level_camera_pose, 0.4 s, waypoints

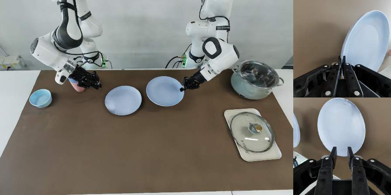R -248 730 598, 58 82 6, -81 58 -6, 22. L 229 797 636, -61 79 -6, -78 -62 -10, 4. Camera 899, 2 81 59, 100 -2 0
R438682399558582506419558494022 L557699409439579494422438490004

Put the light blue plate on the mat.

R426685402552585506416553491022 L575702412439579496422439489000
